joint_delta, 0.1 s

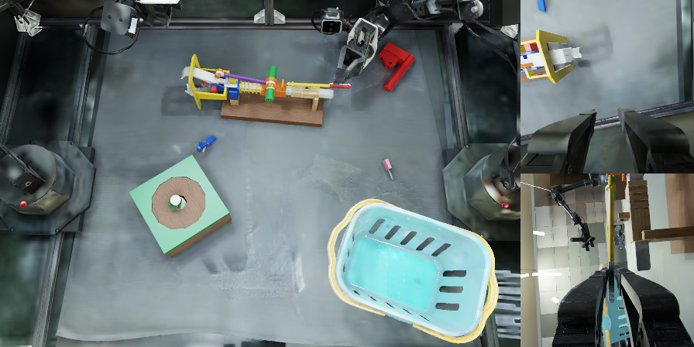R joints -63 41 9 69 105 -51, 209 -142 105, -80 60 -3, 0 -5 -100, 4. L joints 50 5 4 0 80 153, 299 219 176, 0 -1 -100, 24 97 -1, 24. Camera -248 -5 862, 32 2 -95, 2 -100 -2

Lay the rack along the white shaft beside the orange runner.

R506505498504497502496 L500500500500500500498
